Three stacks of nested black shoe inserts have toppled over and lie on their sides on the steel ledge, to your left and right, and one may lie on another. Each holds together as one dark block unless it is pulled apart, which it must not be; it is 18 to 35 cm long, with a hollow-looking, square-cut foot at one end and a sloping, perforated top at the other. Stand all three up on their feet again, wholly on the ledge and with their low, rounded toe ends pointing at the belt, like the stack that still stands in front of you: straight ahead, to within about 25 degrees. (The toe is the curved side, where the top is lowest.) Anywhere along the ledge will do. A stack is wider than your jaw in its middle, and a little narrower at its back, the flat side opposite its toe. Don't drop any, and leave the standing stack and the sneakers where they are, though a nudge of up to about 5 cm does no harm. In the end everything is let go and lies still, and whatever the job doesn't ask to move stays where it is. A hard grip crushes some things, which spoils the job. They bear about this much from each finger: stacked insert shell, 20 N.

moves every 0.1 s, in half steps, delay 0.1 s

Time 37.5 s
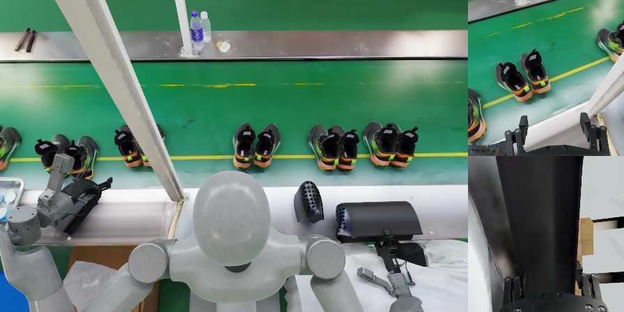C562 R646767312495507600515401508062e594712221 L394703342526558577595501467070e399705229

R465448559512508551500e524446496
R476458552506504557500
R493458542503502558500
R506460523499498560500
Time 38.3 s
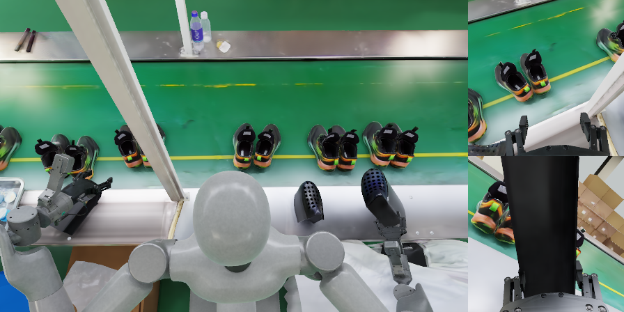C562 R648748325504500600582442497062e605691224 L394703342526558577595501467070e399705229

R527472492500496578500
R523486488502496574500e487518491
R515500483503494568500e485530491
R507512483503496538500
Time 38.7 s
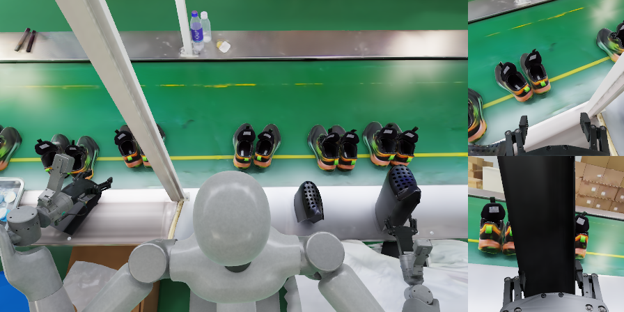C562 R655744324505501600599484496062e603692222 L394703342526558577595501467070e399705229

R503520486501498514500
R499516492500498506500e485528493
R494510496e485522493
R494500500
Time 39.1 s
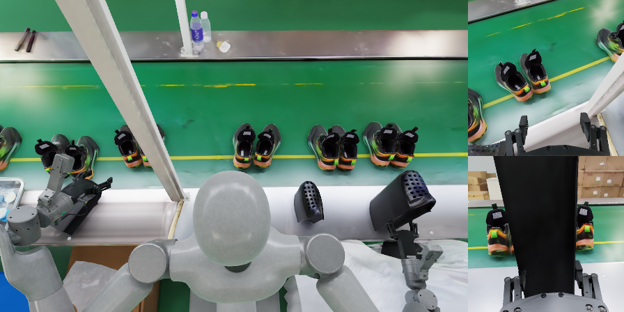C562 R656747321504501600600496496062e601697221 L394703342526558577595501467070e399705229

R494500502
R494500502
R494500502
R494500500
hold
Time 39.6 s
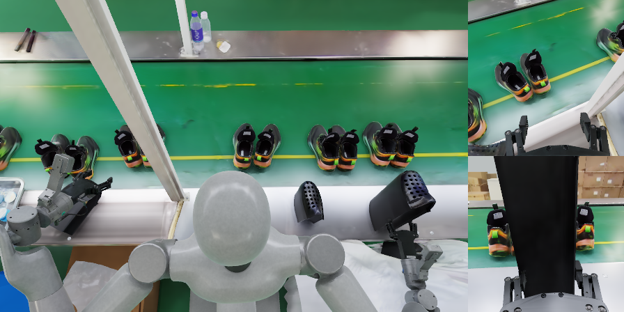C562 R656747321503501600600496497062e601698221 L394703342526558577595501467070e399705229

hold
hold
hold
R500502500498500500514
R500502500498500500509
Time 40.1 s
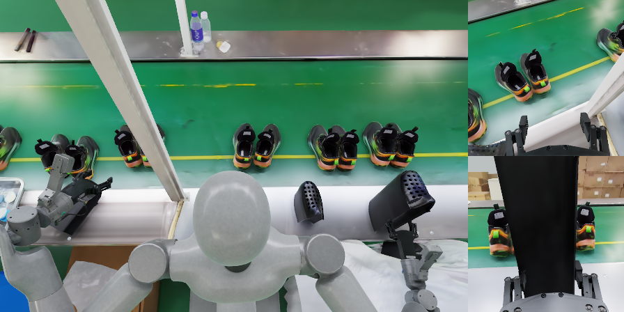C562 R655747321503501600600496497062e601698221 L394703342526558577595501467070e399705229

R502500500500500500507
hold
hold
hold
